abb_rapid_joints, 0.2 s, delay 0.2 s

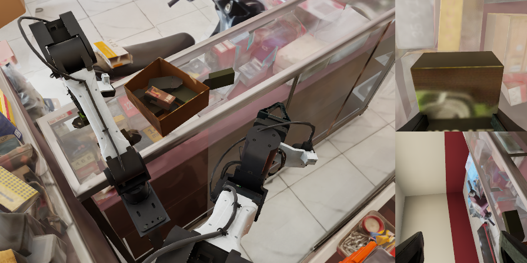R joints 33 73 27 36 0 90, 332 64 395, 83 53 -18, -15 -9 -98, 63. L joints 90 136 85 -41 -1 86, -4 546 107, -1 -6 -100, 8 -100 6, 46. Camera -33 -198 957, 29 48 -83, 85 -52 0
T_ROB_R: MoveAbsJ [32.9,73.4,26.9,36.4,0.1,90.1], vmax, fine, tool0;
T_ROB_R: g_MoveTo 63.2;
T_ROB_L: MoveAbsJ [90.5,136.4,84.5,-41.4,-0.6,85.8], vmax, fine, tool0;
T_ROB_L: g_MoveTo 45.6;

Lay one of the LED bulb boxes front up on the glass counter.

T_ROB_R: MoveAbsJ [32.9,73.9,26.9,36.4,-0.1,90.0], vmax, fine, tool0;
T_ROB_R: g_MoveTo 64.3;
T_ROB_L: MoveAbsJ [90.4,137.3,85.8,-41.0,-0.7,87.3], vmax, fine, tool0;
T_ROB_L: g_MoveTo 78.8;
